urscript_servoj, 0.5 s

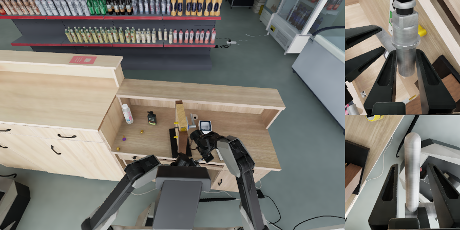R joints 30 127 -91 45 -17 89, 362 -177 145, 15 -17 -98, -87 -49 -5, 30. L joints -54 140 -69 -42 -1 102, 318 -124 136, 44 -72 -53, -22 49 -84, 20. Camera -59 5 1013, 65 1 -76, 1 -100 0
servoj([0.5199, 2.2087, -1.5826, 0.7784, -0.2955, 1.5505]) # right
rq_move(181) # right
servoj([-0.9400, 2.4389, -1.1984, -0.7343, -0.0113, 1.7861]) # left
rq_move(207) # left

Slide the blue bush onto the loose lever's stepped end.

servoj([0.4695, 2.1378, -1.6236, 0.8497, -0.3394, 1.4927]) # right
rq_move(180) # right
servoj([-0.9420, 2.4391, -1.1919, -0.7535, -0.0097, 1.7892]) # left
rq_move(255) # left
